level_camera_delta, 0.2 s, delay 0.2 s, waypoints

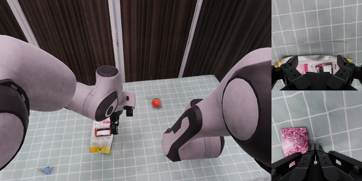R 202 789 341, 0 100 0, -7 0 -100, 1. L -93 726 435, 0 100 0, 0 0 -100, 85. Camera 809, -1 75 66, 100 1 0

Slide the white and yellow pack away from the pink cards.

R500500500501501500499 L503505502500499500501
